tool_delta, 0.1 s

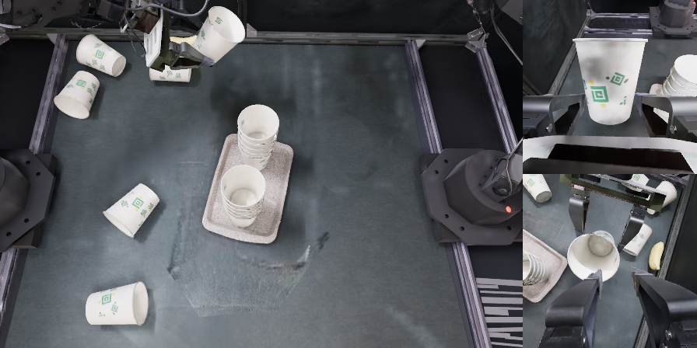R -21 416 512, -64 74 -21, -42 -11 90, 29. L -75 525 477, 84 53 13, 13 4 -99, 56. Camera 711, 4 92 40, 100 -5 0

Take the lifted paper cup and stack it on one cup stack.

R502500499500500499501 L517498500500504502490
